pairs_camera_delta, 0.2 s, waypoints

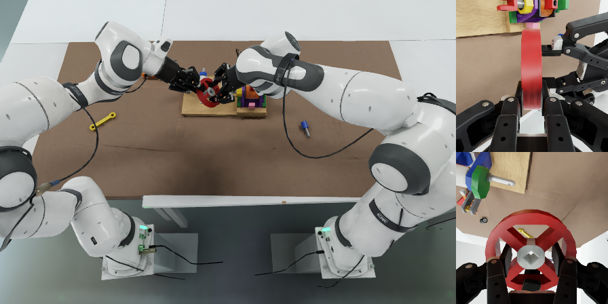R -58 -213 1009, -69 26 67, 12 96 -25, 52. L -99 -217 980, 71 33 62, 70 -24 -67, 21. Camera 1049, -2 -42 -91

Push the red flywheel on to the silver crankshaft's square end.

R: position x=+1 y=+0 z=-3 rotation rx=+0.2 ry=-0.2 rz=-0.1 grip=-1 | L: position x=+1 y=+1 z=-1 rotation rx=-0.2 ry=+0.1 rz=-0.3 grip=-21
